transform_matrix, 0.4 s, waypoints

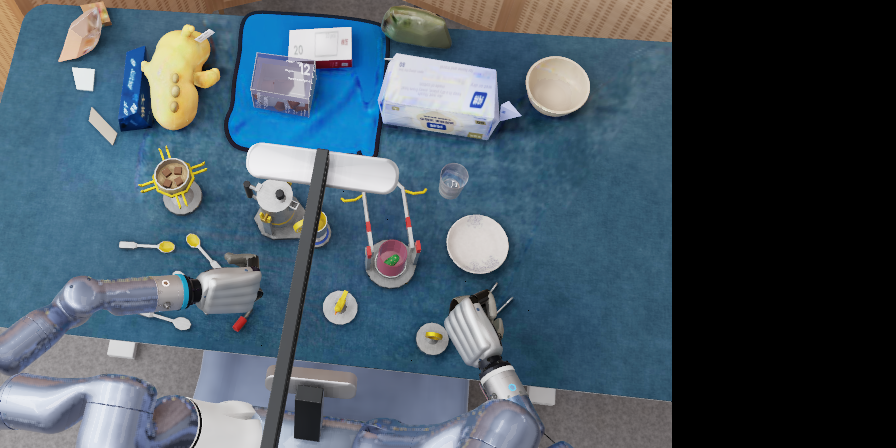R 276 -276 61, 43 -30 -85, 63 77 4, 43, tips -18 95 123, -32 133 138, -27 82 75, -44 82 67, -61 88 57. L 286 174 72, 11 16 -98, -2 -99 -17, 30, tips 32 93 115, 58 125 134, 54 83 87, 90 89 99, 80 91 59. Camera -82 -48 1505, 32 3 -95, 11 -99 0
right matrix: -0.647 0.632 0.426 0.276 0.559 0.774 -0.299 -0.276 -0.518 0.045 -0.854 0.061; gripper: 0.043; thumb: -0.018 0.095 0.123; index: -0.032 0.133 0.138; middle: -0.027 0.082 0.075; ring: -0.044 0.082 0.067; little: -0.061 0.088 0.057
left matrix: 0.994 -0.017 0.108 0.286 -0.035 -0.986 0.163 0.174 0.103 -0.166 -0.981 0.072; gripper: 0.030; thumb: 0.032 0.093 0.115; index: 0.058 0.125 0.134; middle: 0.054 0.083 0.087; ring: 0.090 0.089 0.099; little: 0.080 0.091 0.059

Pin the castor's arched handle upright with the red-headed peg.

right matrix: -0.648 0.632 0.426 0.276 0.559 0.774 -0.299 -0.276 -0.518 0.044 -0.854 0.061; gripper: 0.049
left matrix: 0.869 -0.408 0.280 0.227 -0.395 -0.913 -0.105 0.166 0.299 -0.019 -0.954 0.056; gripper: 0.034; index: 0.058 0.124 0.134
